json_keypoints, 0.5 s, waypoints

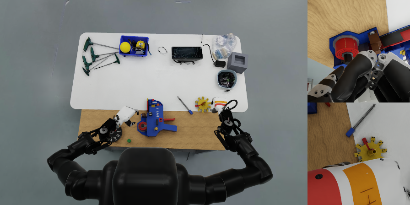R 427 -363 135, 11 40 -91, 98 -20 4, 30, tips -41 125 185, -43 177 202, -46 125 145, -65 132 133, -87 137 128. L 345 88 97, -8 -60 -80, 93 -33 16, 43, tips 35 99 196, 38 176 208, 41 119 149, 61 124 139, 84 127 136. Camera 79 -25 1306, 29 1 -96, 4 -100 0
{"right": {"points": [413.1, -410.1, 244.8, 401.9, -357.7, 134.5, 451.2, -367.5, 136.3], "thumb": [-40.7, 125.5, 184.9], "index": [-43.2, 176.8, 202.4], "middle": [-46.5, 125.5, 144.7], "ring": [-65.0, 131.6, 132.7], "little": [-87.2, 136.7, 128.1]}, "left": {"points": [354.6, 159.6, 193.0, 374.4, 77.4, 102.2, 315.6, 98.4, 92.3], "thumb": [35.4, 99.4, 196.3], "index": [38.1, 176.3, 208.0], "middle": [41.2, 118.9, 149.1], "ring": [61.3, 124.0, 139.2], "little": [84.3, 126.8, 136.3]}}

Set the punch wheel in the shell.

{"right": {"points": [439.5, -402.1, 197.7, 450.1, -338.3, 94.0, 490.5, -361.6, 94.3], "thumb": [-40.6, 125.8, 184.8], "index": [-43.2, 176.9, 202.4], "little": [-87.3, 136.7, 128.2]}, "left": {"points": [266.8, 249.0, 176.4, 328.7, 177.7, 94.5, 261.2, 162.1, 86.8], "thumb": [35.5, 99.7, 196.3], "index": [38.2, 175.9, 208.0], "middle": [41.1, 119.0, 148.9]}}
